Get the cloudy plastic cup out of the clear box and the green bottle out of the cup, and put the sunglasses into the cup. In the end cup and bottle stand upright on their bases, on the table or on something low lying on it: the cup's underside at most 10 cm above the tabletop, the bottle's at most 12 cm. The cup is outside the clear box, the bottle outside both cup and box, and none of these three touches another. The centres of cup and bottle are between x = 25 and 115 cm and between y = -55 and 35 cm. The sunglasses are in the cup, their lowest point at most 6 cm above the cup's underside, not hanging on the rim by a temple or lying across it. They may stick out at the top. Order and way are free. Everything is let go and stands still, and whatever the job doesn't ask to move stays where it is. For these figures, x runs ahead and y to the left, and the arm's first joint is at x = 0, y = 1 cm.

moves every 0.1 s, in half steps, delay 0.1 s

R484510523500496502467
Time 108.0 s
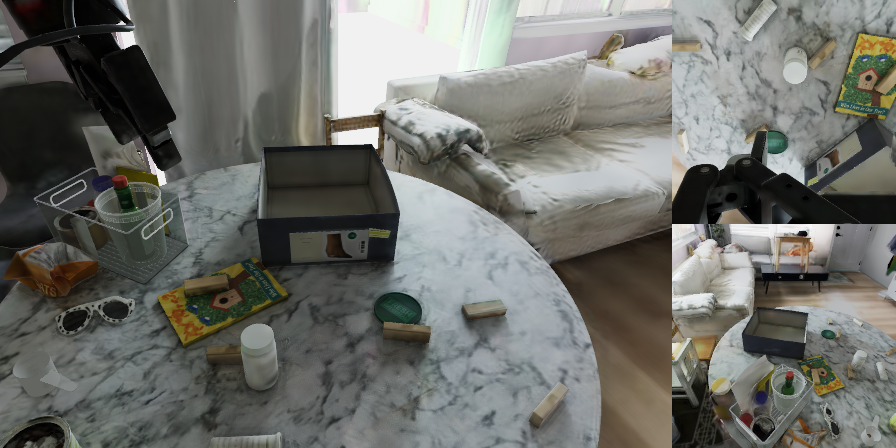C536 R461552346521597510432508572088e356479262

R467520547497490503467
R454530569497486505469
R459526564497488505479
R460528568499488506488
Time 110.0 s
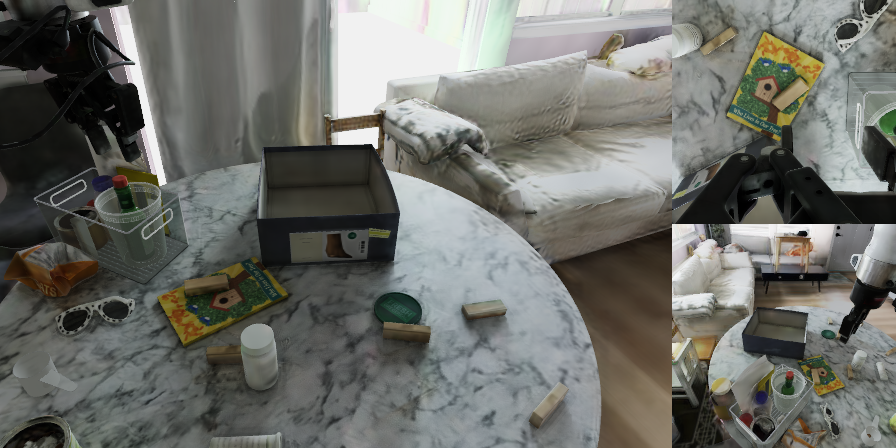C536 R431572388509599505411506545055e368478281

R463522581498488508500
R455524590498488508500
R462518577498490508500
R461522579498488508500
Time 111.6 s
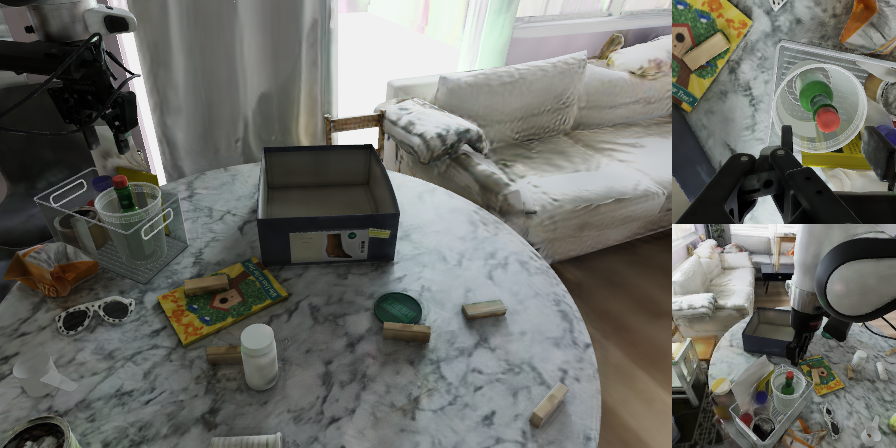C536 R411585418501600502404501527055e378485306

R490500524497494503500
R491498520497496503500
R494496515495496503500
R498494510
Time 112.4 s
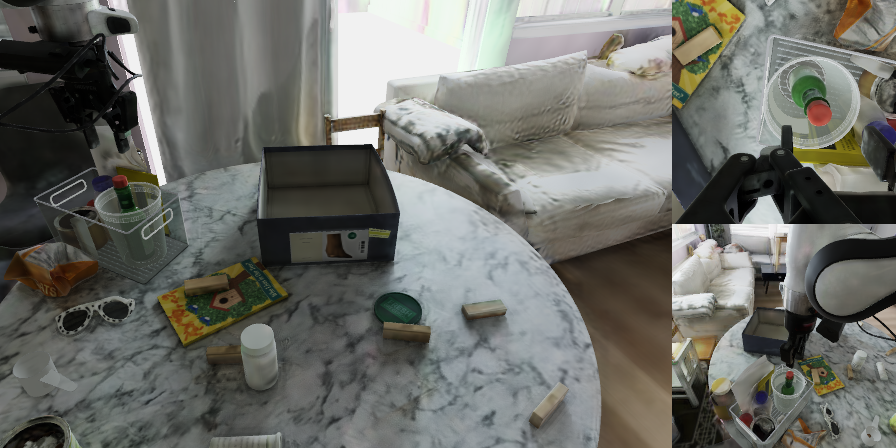C536 R410585421500600500403500526055e379486308

R501498504
hold
hold
hold
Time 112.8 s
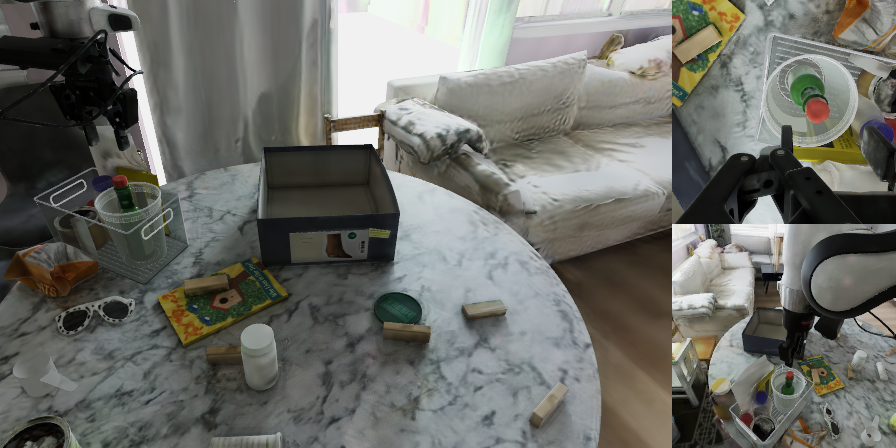C536 R410585421500600499403500525055e379487309

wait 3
R498528500
R498558501
R497572503
R499582506
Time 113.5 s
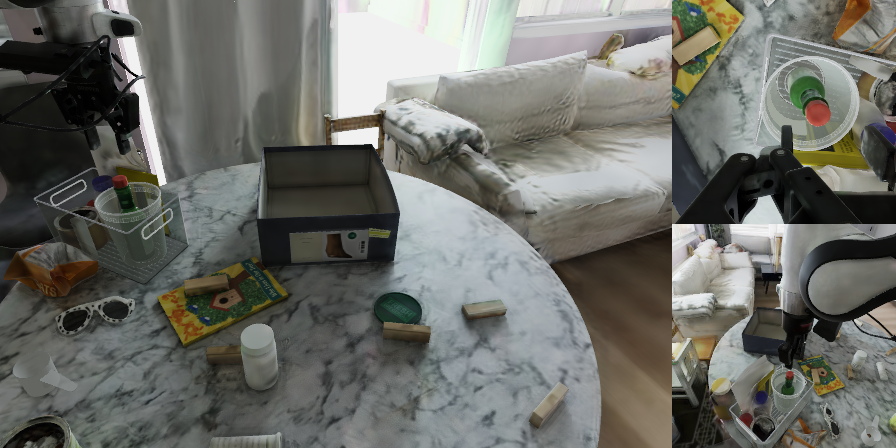C536 R410588421499600498403499524055e380487311

R499578506
R499568504505500497500
R501556502505500495500
R502544500505500495500
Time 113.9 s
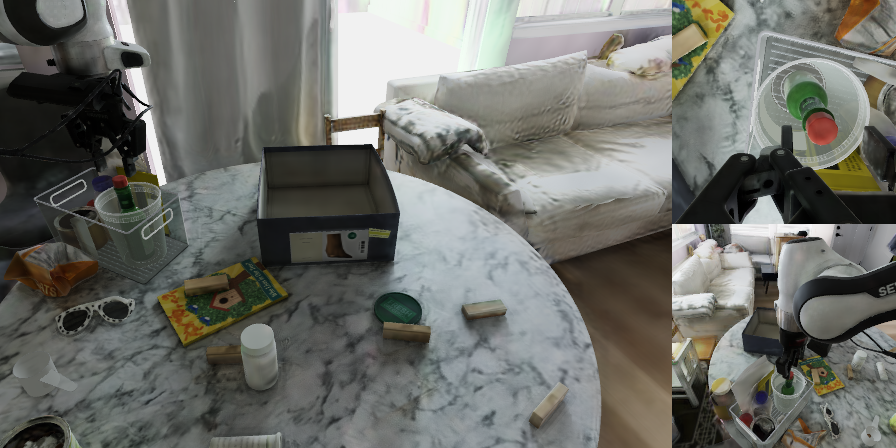C536 R409598422497600498403498524055e382490314

R502534499503500495500
R502528499503502495500
R504526499503502495500
R504526499503502495500
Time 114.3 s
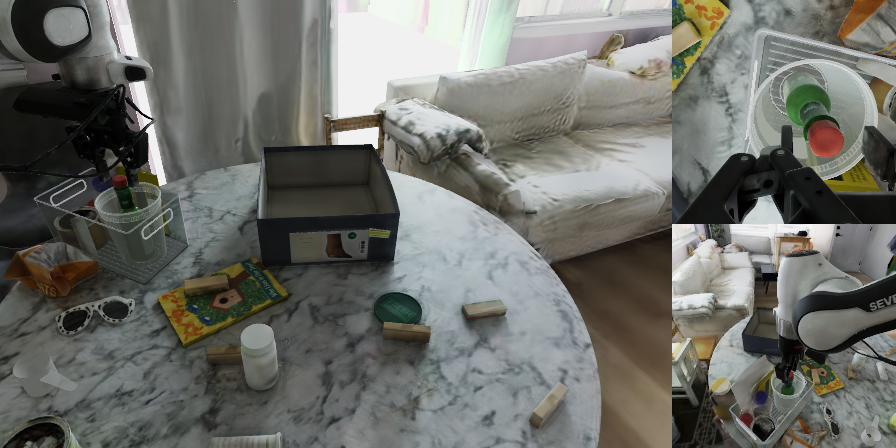C536 R409603423497600498403498524055e383491316

R505528497503502495500
R505528497504502493500
R505522497504502493500
R505514497503502495500
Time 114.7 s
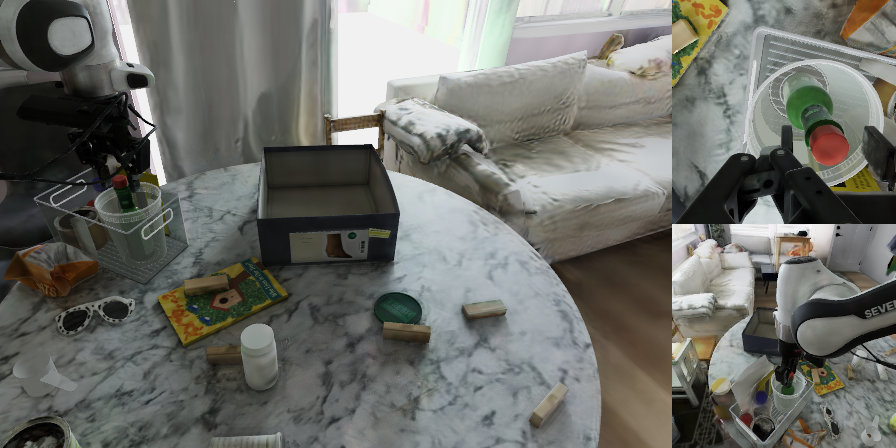C536 R409606423497600498403498523055e383492317

R503508497503504495500
R505506497503504495500
R505506497503504495500
R505506497503504495500
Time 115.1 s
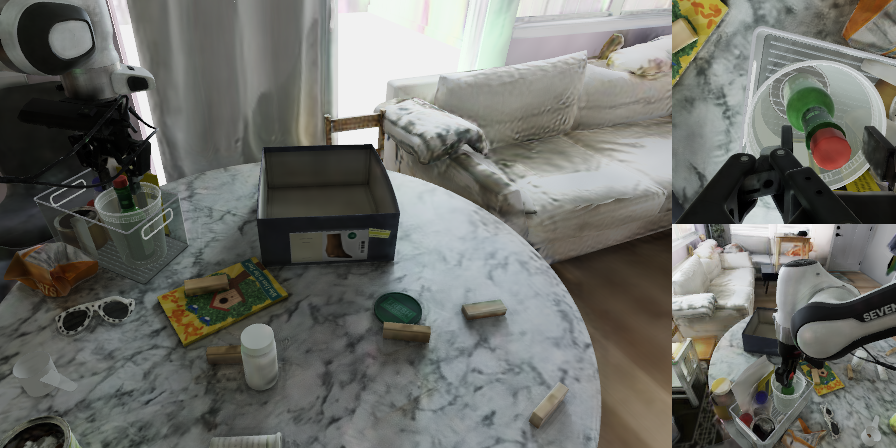C536 R409607423497600498403498523055e383492318

R503506495503504495500
R501502494
R501498494
R501494494
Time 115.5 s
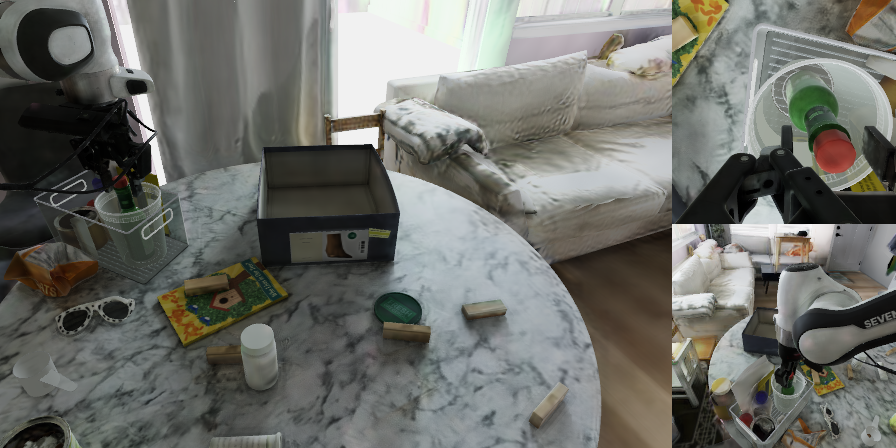C536 R409609423499600500403499524055e383492318

R501492494
R501492494
R499494496
hold
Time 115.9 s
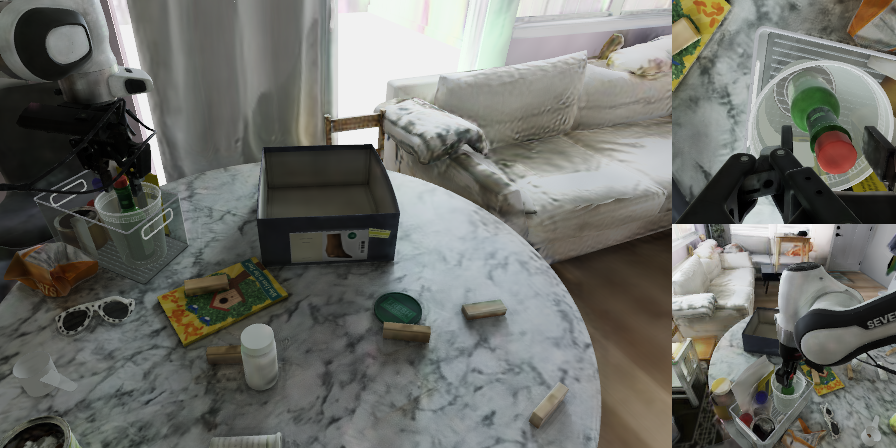C536 R409608423500600500403500525055e383492317

hold
hold
hold
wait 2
R500502502500500500460
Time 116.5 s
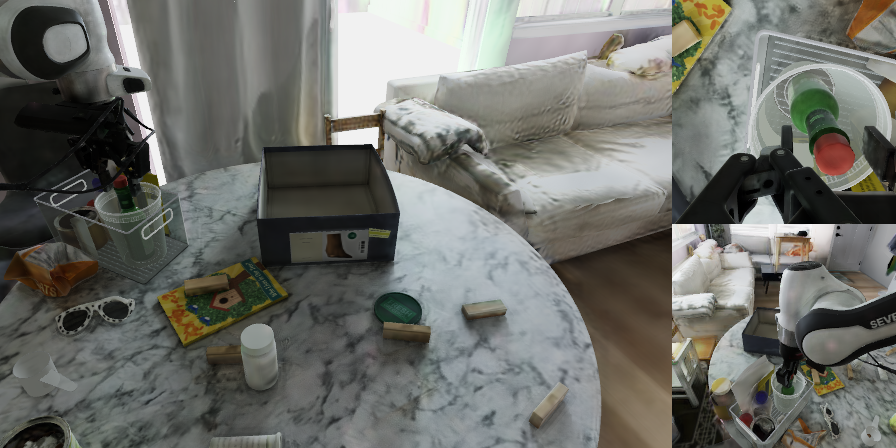C536 R409608422500600500403500525055e382491316

R500502502500500500460
R500502502500500500460
R500502502500500500460
R501502502500500500466
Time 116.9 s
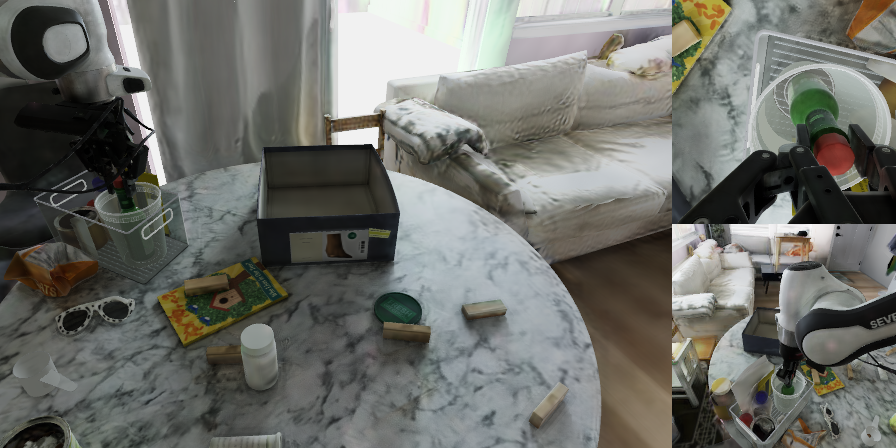C536 R409608422500600500403500525034e382491316

R501502502500500500476
R501502502500500500476
R501502502500500500476
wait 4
R501454502
R501408502
R501362502
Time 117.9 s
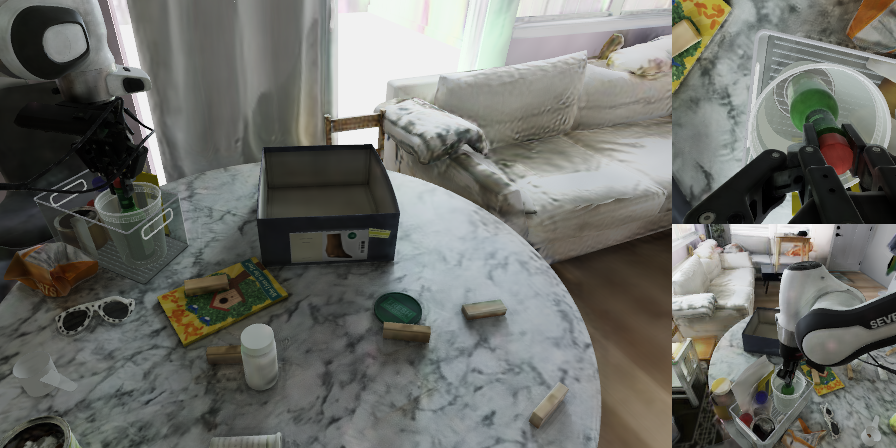C536 R409607422500600500403500525024e382491316

R499324498
R493354494
R488354491
R484356492499498506490
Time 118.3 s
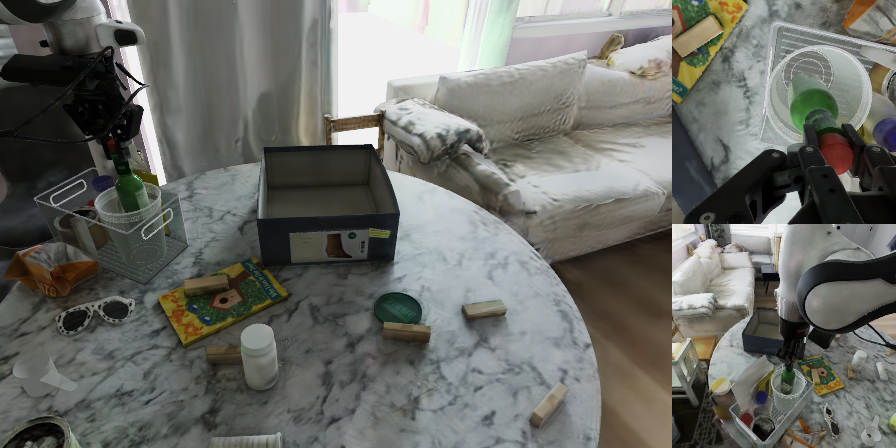C536 R411590424502600500403502525024e380488312

R507360481498498508490
R529360474500498508490
R553404462500496508490
R570446454500494508490
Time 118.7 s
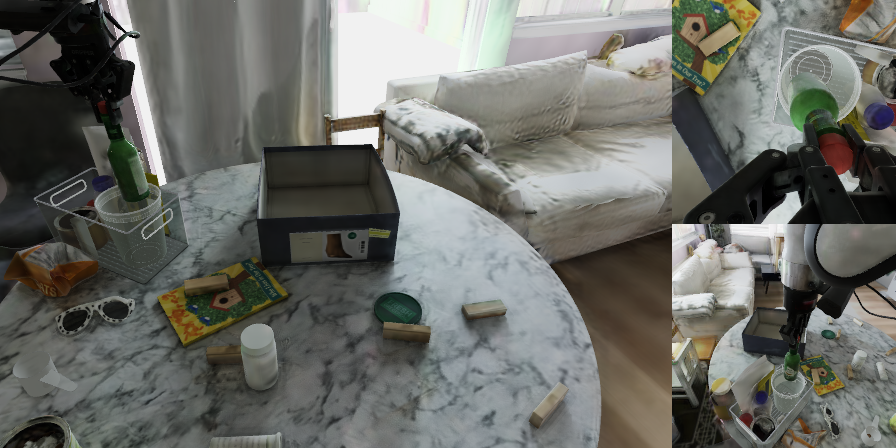C536 R413573422504600500404504527024e378486308

R574484451499494510490
R551496463499494510490
R547504462499494510490
R546506464502494509490
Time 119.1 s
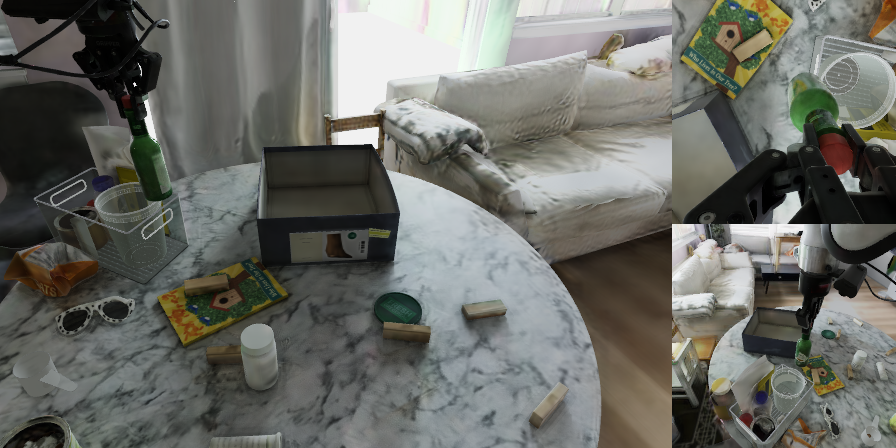C536 R426568416504600499404504527024e380485305

R557510461502494509490
R545504470504494509490
R551506472506494508490
R554508473506494508490
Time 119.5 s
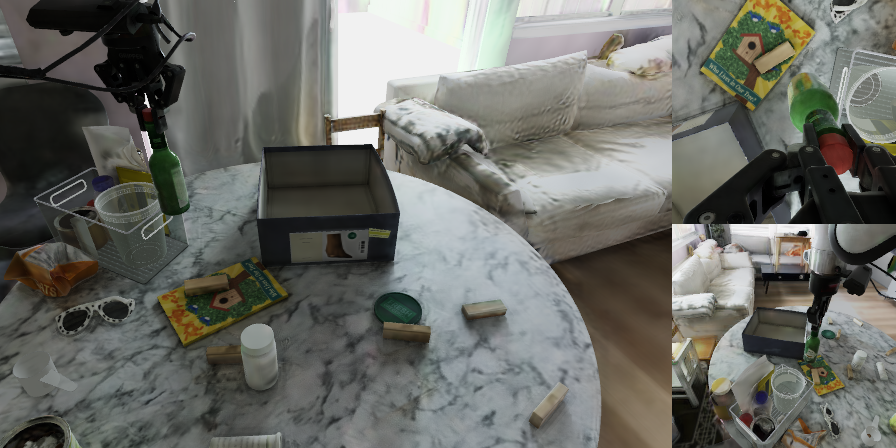C536 R436571409503600497404504527024e382485304

R564510469506494508490
R549506477506494508490
R553508476506494508490
R555508477507494506490
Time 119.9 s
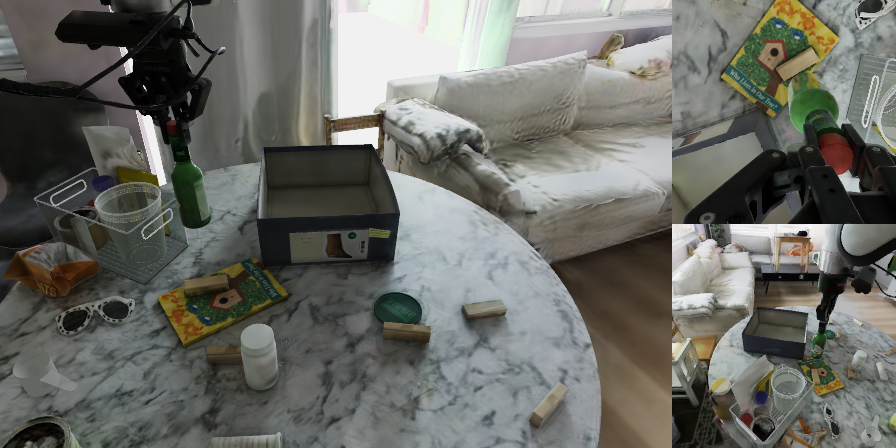C536 R447574404503600497404503527024e384485303

R565512473507494506490
R551506480507494506490
R555508477506494508490
R557508477506494508490
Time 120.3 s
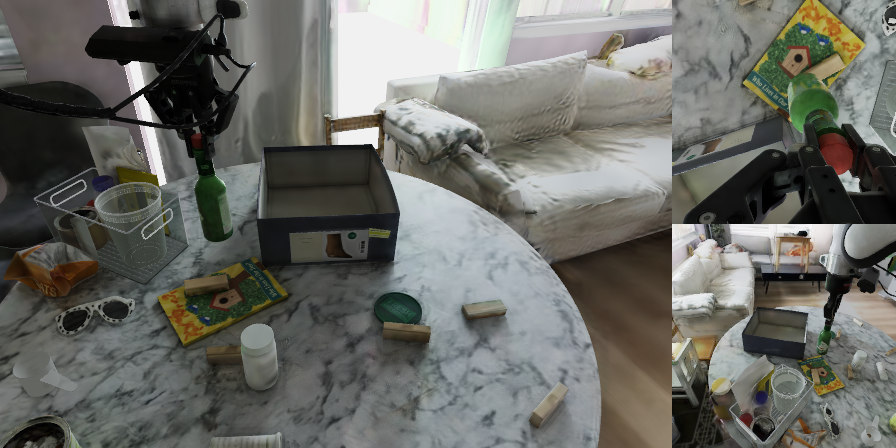C536 R456577398503600497404503527024e387486304

R568510474507494506490
R555504485507494506490
R560504484507494506490
R564504485509494506490
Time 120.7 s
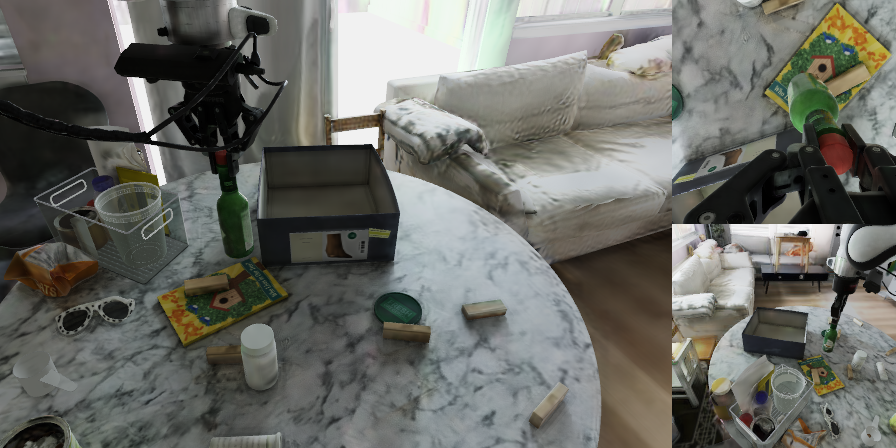C536 R466580392502600496404503527024e390487304

R574506484509496506490
R562502491509496506490
R567502488507496506490
R571504489507494506490
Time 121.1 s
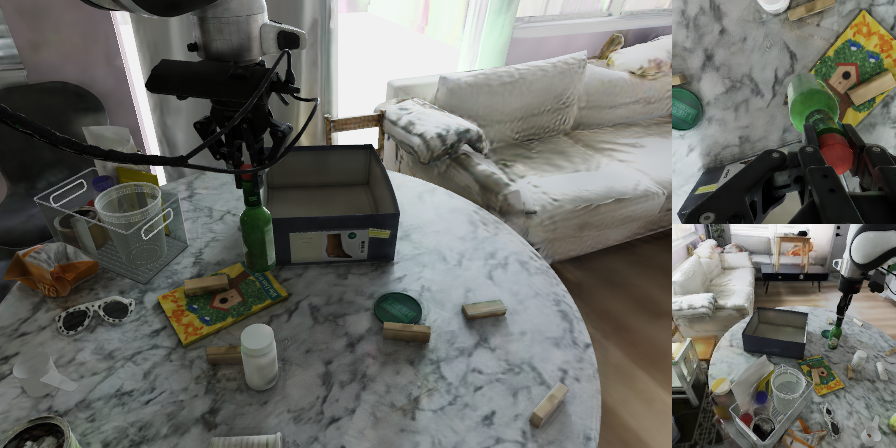C536 R476583387502600496404503527024e394488304

R578506485509494506490
R564502491509494506490
R564514491509494504490
R564524493507494504490
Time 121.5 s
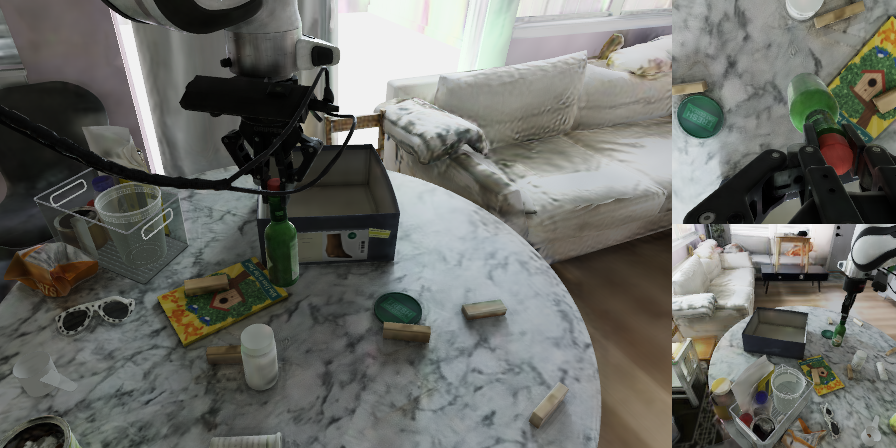C536 R485586382501600496404502527024e398491305

R568536492507494504490
R554526499509496504490
R545540503509496504490
R533548508509496504490
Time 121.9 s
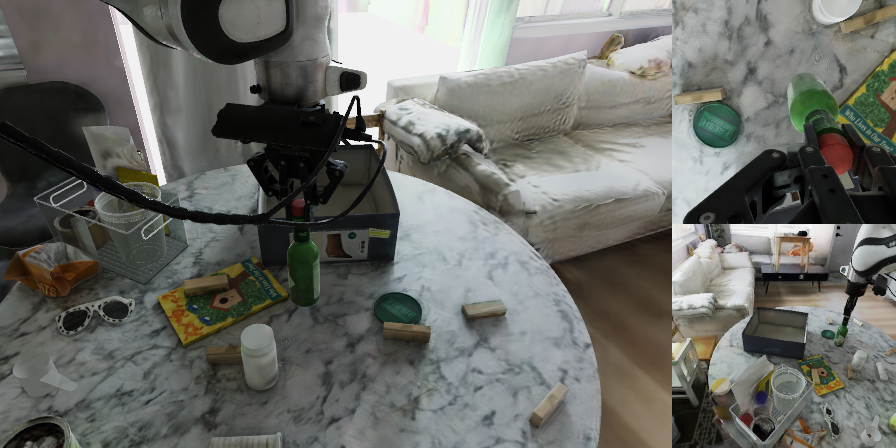C536 R494593378502600496404503527024e403494307

R524552512509494504490
R520550511509494504490
R515532512509494504490
R510524511507496504490
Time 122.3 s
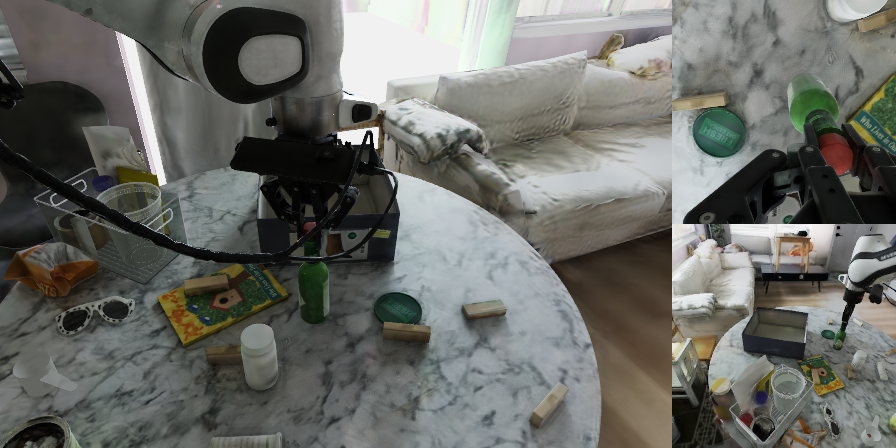C536 R497602377501600496404502526024e406497309

R507516512507496504490
R505512514509496504490
R503510513509496504490
R503508511509496504490
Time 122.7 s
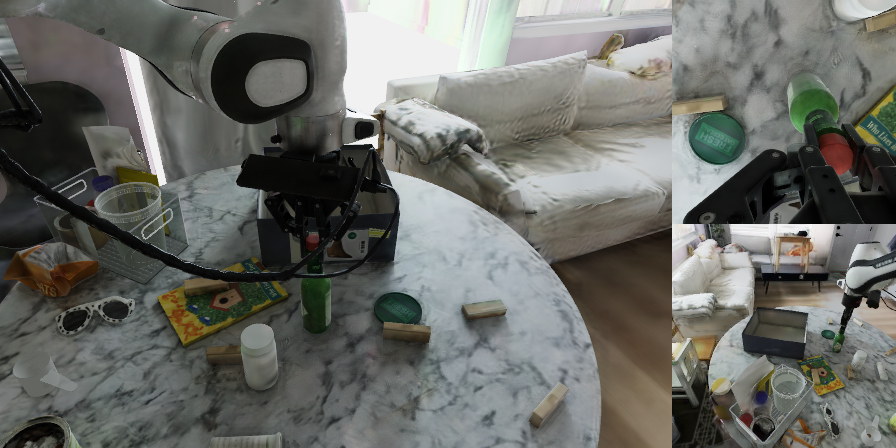C536 R498607377501600496403502526024e408499310

R501508511509496504490
R501508511507496504490
R502508509507496504490
R500504508507496504490
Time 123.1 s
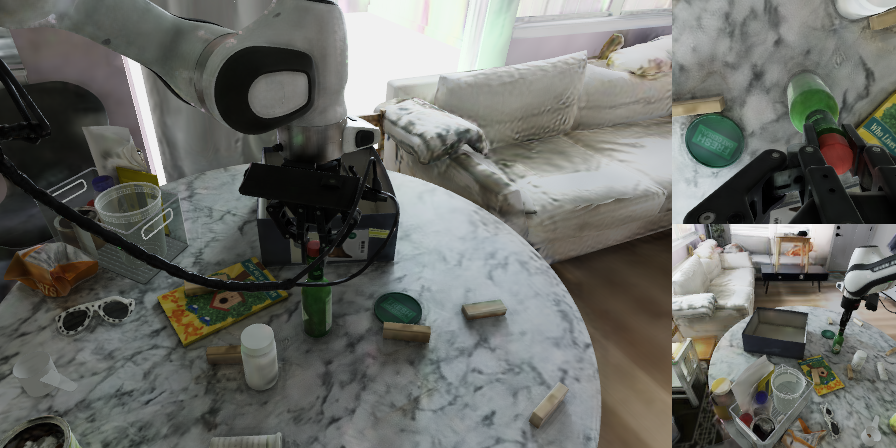C536 R498609378501600496403502526024e409500311

R500502508507496504490
R500502508507496504490
R500502508507496504490
R500502508507496504490
R500502508507498504490
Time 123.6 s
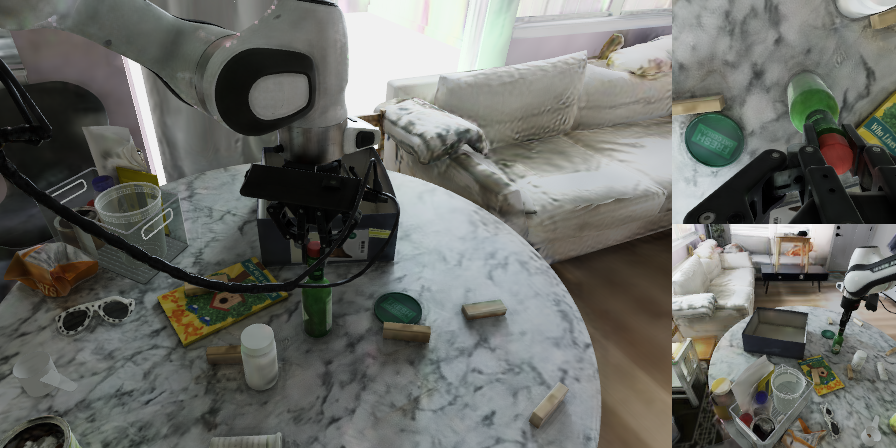C536 R498610378501600497403502525024e409500311

R499502506505498503490
R499502506
R497500505
R497500505
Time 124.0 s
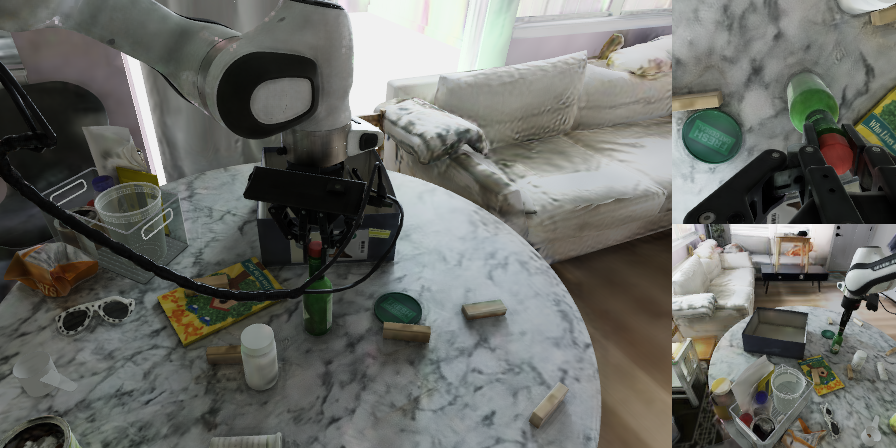C536 R498610378500600499403500524024e409500311

R497500503
hold
hold
hold
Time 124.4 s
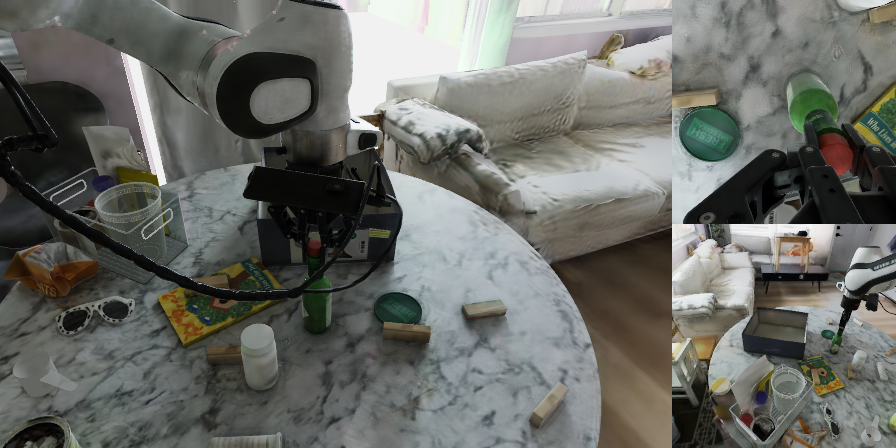C536 R498610379499600500403499524024e409500310

hold
R500500500500500500532
R500500500500500500532
R500500500500500500531
R500500498500502500524
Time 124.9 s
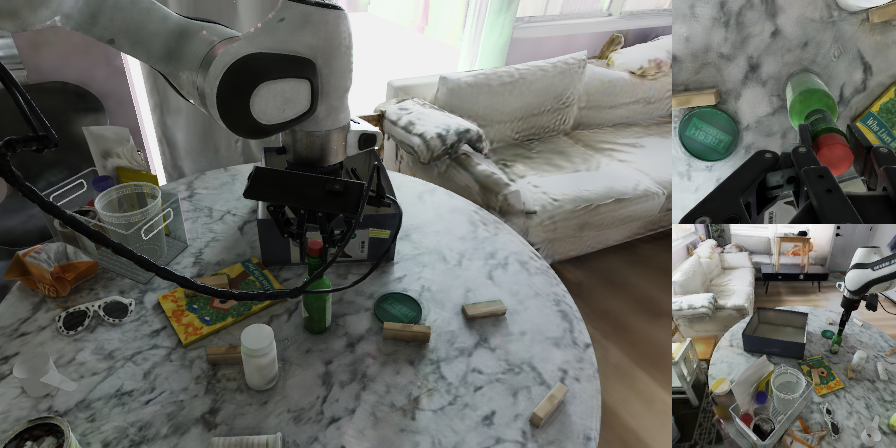C536 R498610379499600500403499524036e409501310

R502498499500502500515
R502498499500502498506
hold
hold
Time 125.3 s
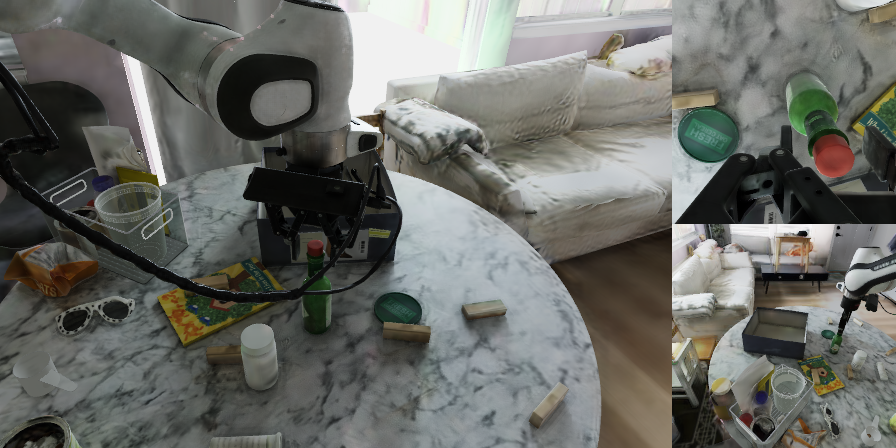C536 R498610379499600500403499524056e409501310

hold
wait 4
R497450497
R497402497
R480364505
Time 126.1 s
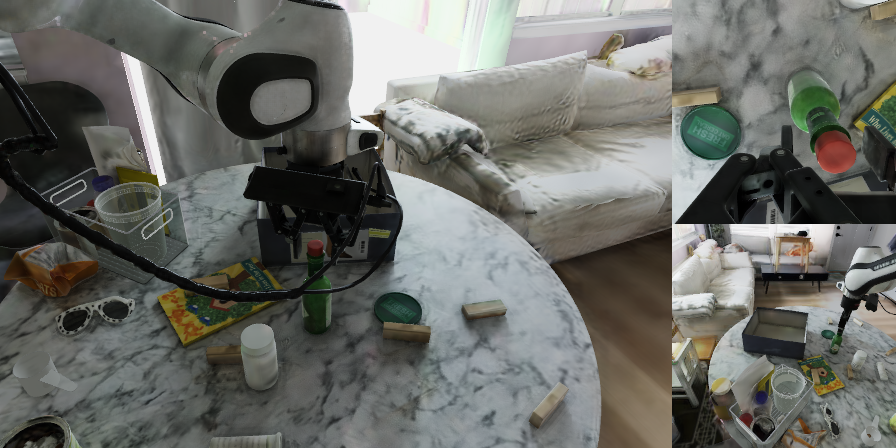C536 R499609379500600501403500525055e409500310

R460342511
R433382520
R413430527494498500500
R401476531494498500500
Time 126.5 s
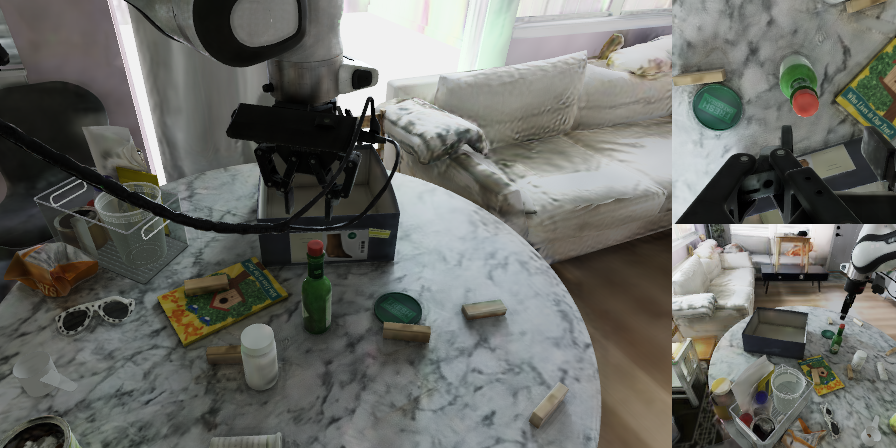C536 R495589383501600503403500525055e403495307

R419502519492498500500
R420510513492498498500
R424508514493500496500
R417506518493500494500
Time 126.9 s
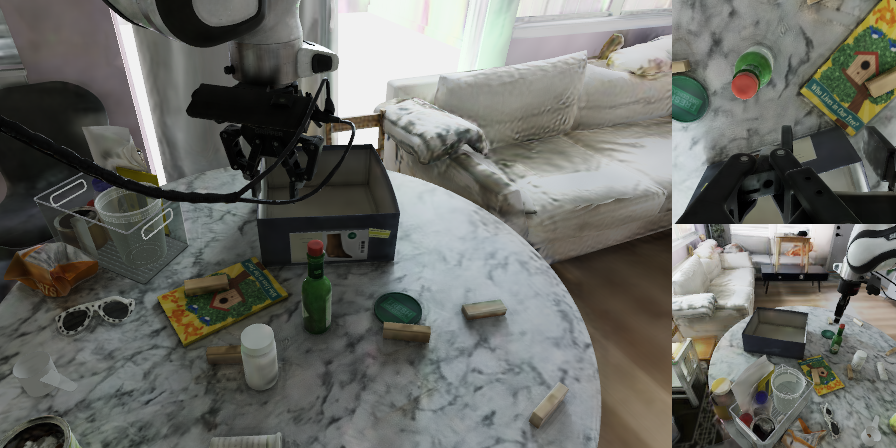C536 R482589389499600502403499525055e398492307

R431500513496500493500
R426500514496498493500
R424500514496498493500
R417502518496498493500
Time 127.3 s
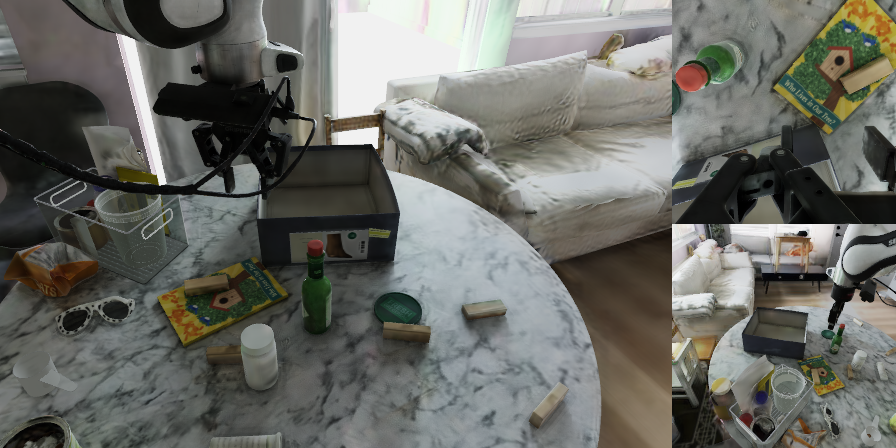C536 R471590394500600501403500525055e394490307

R433500512496498493500
R430500515496498493500
R428502517496500493500
R420502521496500493500
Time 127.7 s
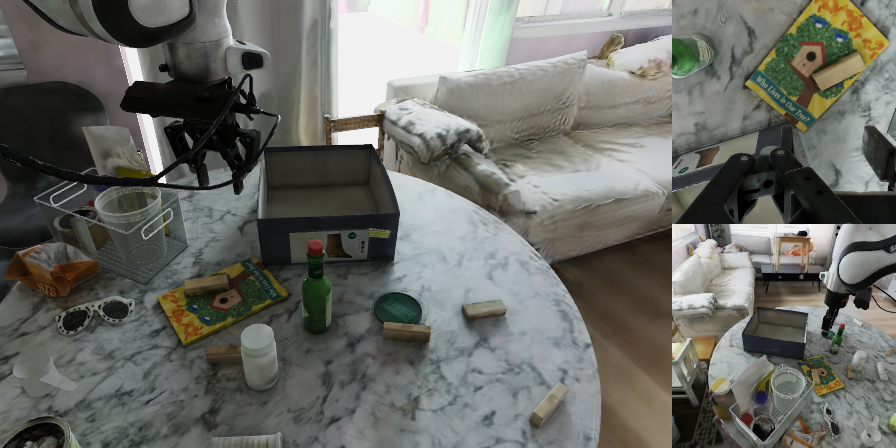C536 R460591399501600500403501524055e391488306

R434502514496500493500
R432502516496498493500
R432502518498498491500
R424502522498498491500
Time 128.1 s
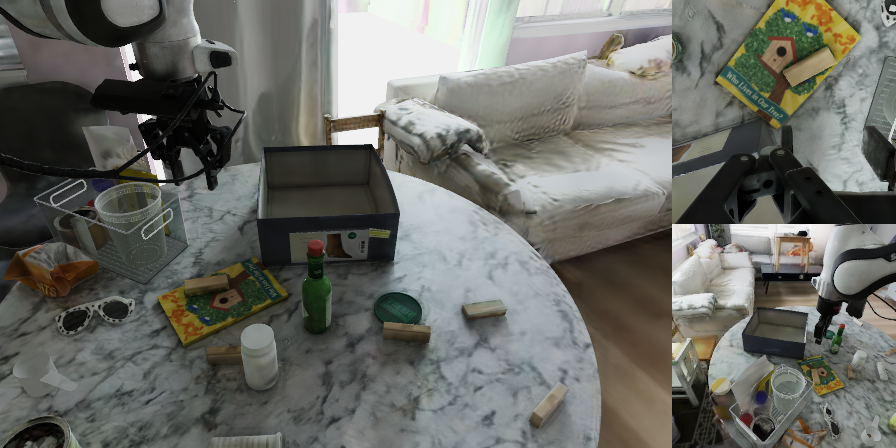C536 R449593404502600500403502525055e388487307

R436500515498498493500
R434500516496498493500
R432500518496500491500
R424502522496500491500
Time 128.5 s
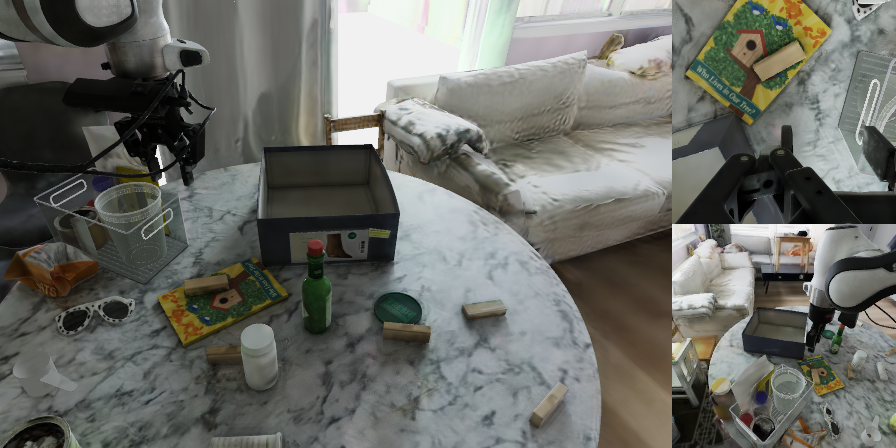C536 R438594409503600500403503524055e385487308

R438502517498498491500
R435502519498498493500
R435502521498498493500
R428504525498500491500
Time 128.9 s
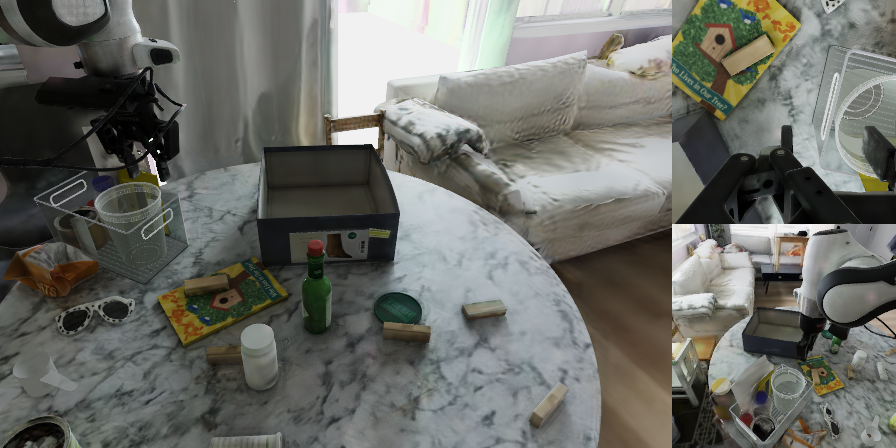C536 R426595413504600499403504524055e382487309

R441502520498498491500
R438506524498498491500
R437508527496498493500
R432510530496500493500
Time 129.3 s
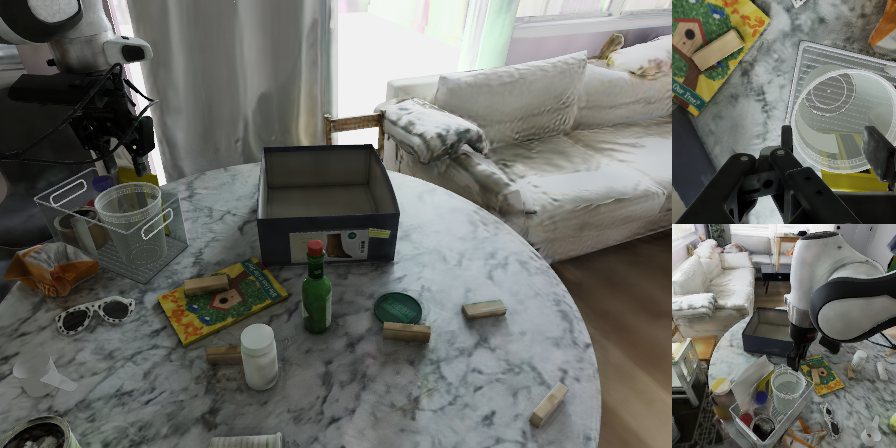C536 R416595417505600499403505524055e380487310

R443510529496500493500
R451510529498498493500
R462508528498498493500
R470506528498498493500
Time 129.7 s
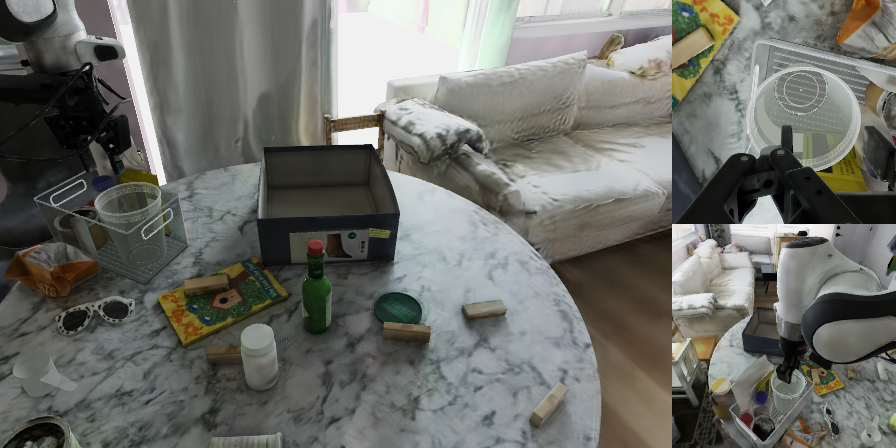C536 R405596421507600499403507524055e378487311

R474506529498500493500
R479506528498500493500
R485504525497500495500
R488504522497498495500
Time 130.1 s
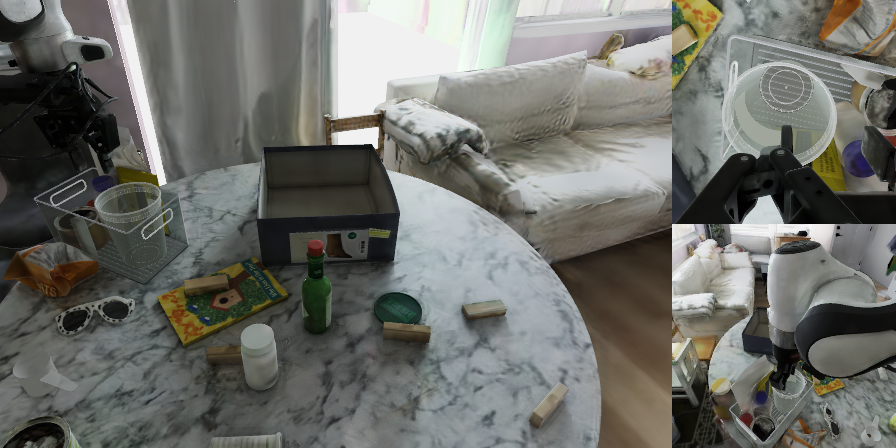C536 R399597423507600499403507524055e377488313

R491502520497498495500
R491502518495498495500
R489502518495498495500
R494502515495498495500
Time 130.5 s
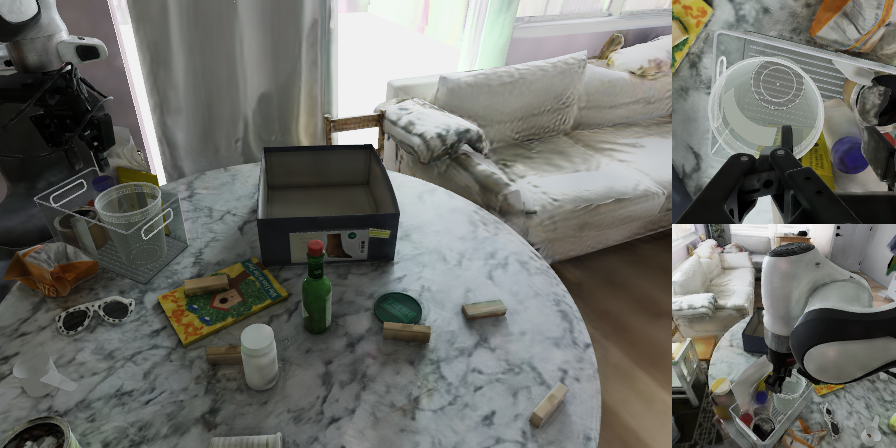C536 R397597425507600499403507524055e377488314

R499502512495500495500
R504500507495500495500
R507500506495500495500
R507500506495498495500
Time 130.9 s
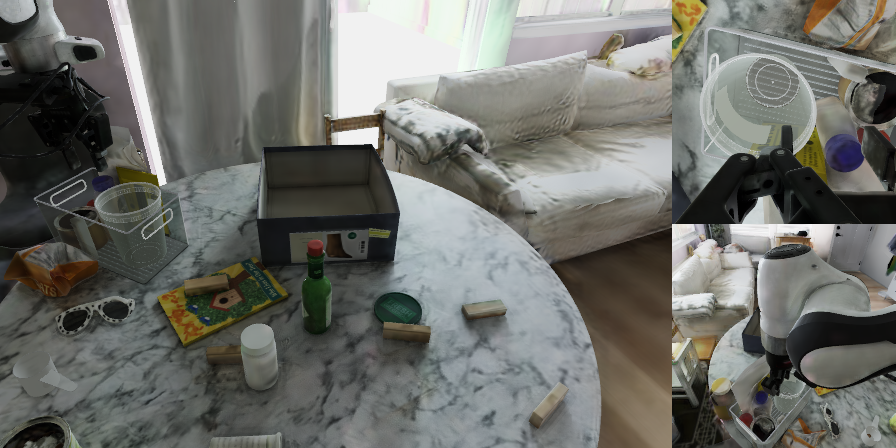C536 R395598426507600499403507524055e377489315

R507500506495498495500
R505500505495498495500
R501500502
hold
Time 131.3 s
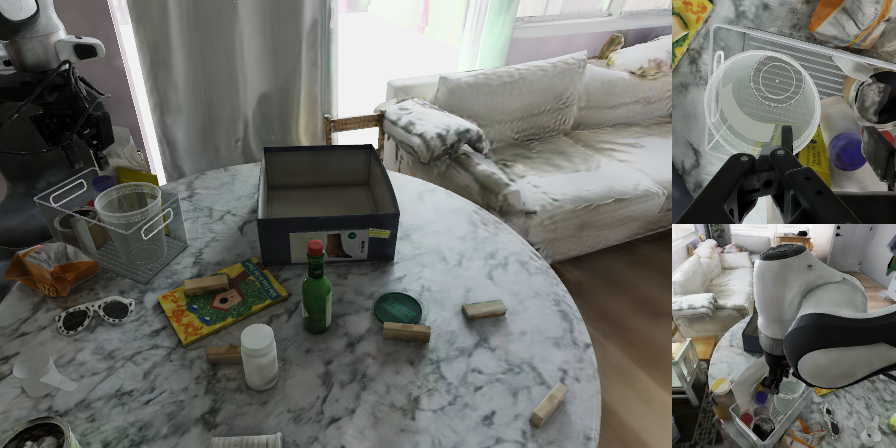C536 R396598427510600498403510524055e377489316

hold
hold
hold
hold
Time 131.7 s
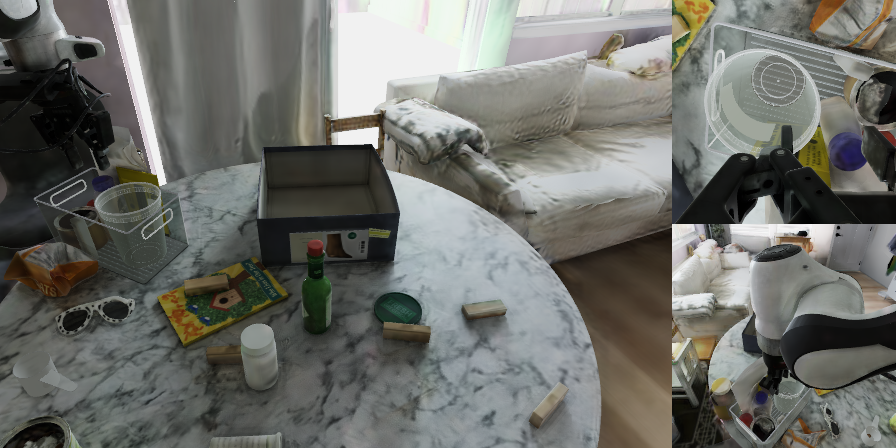C536 R396598427510599497403511523055e377490317

R504528499500500500483
R507554498500500500483
R507564498502500500485
R508570500504500501495
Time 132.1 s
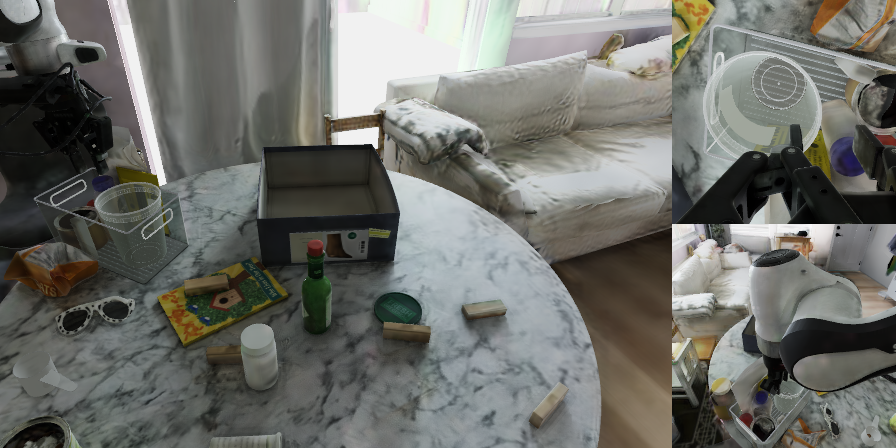C536 R396601426510599496403511523041e377491318

R508566500
R509556498
R507546498
R507534498
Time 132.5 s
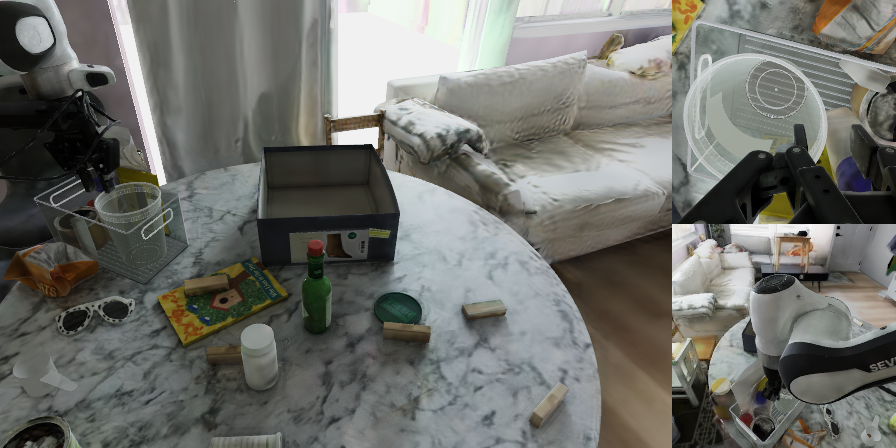C536 R397610427510599496403511523038e379493321

R507528498
R507524498
R507524498
R505526495
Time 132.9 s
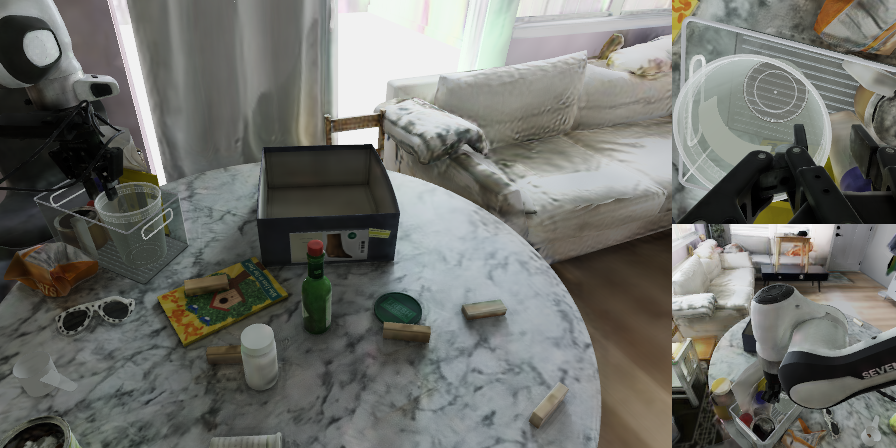C536 R397613427510599496403511523038e379495323

R505526495
R505522495
R505516495
R505510497
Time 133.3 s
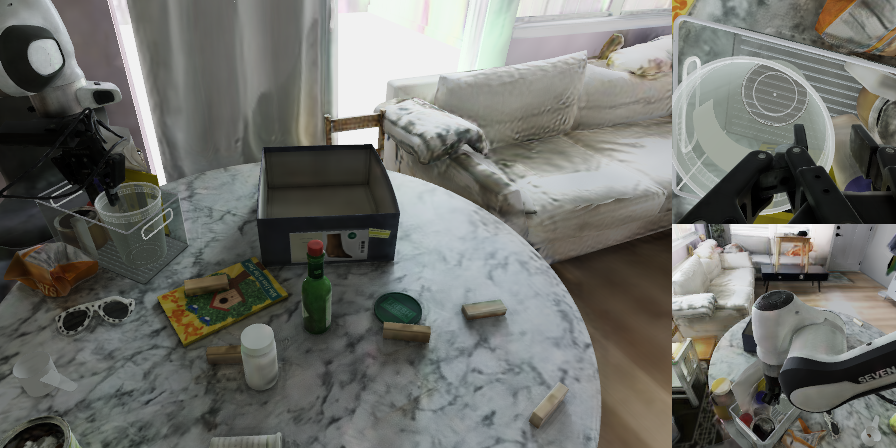C536 R397617427510599496403511523038e380496324

R505506497
R505504497
R505504497
R503504495
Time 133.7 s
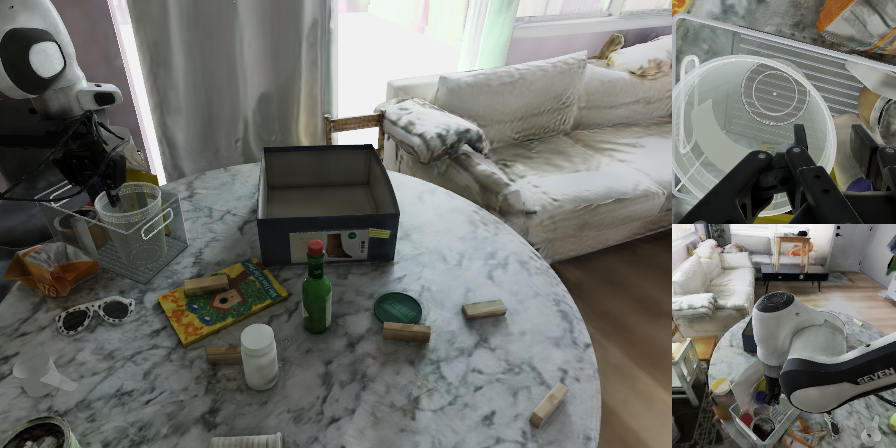C536 R397617427510599496403510523038e380496324

R502502492
R500498494
R500494494
R499492496
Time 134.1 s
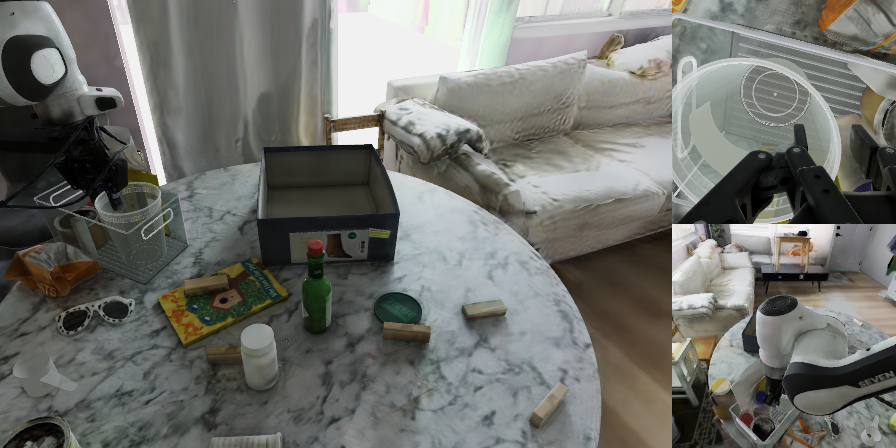C536 R398619427510600498403510523038e380496324

R501490496
R500494498
hold
hold
